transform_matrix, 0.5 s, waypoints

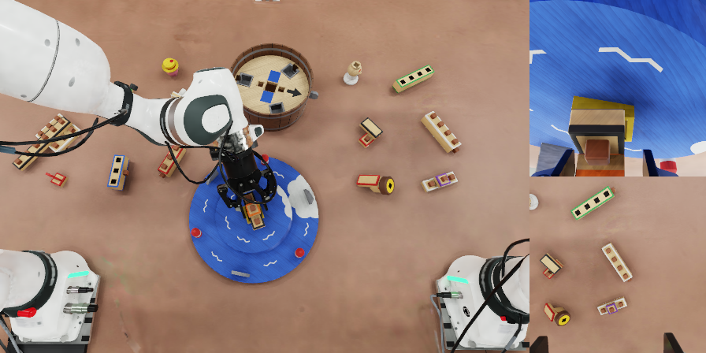R 495 -527 495, -15 3 -99, -3 -100 -3, 88. L 172 31 80, -66 -25 -70, 35 -94 1, 55. Camera 0 1 849, 32 1 -95, 1 -100 0
right matrix: 0.989 -0.034 -0.147 0.495 -0.029 -0.999 0.035 -0.527 -0.148 -0.030 -0.989 0.495; gripper: 0.088
left matrix: 0.662 0.347 -0.664 0.172 0.240 -0.938 -0.251 0.031 -0.710 0.006 -0.704 0.080; gripper: 0.055

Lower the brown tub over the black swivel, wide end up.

left matrix: 0.662 0.340 -0.668 0.191 0.240 -0.940 -0.241 0.042 -0.710 -0.001 -0.704 0.109; gripper: 0.056
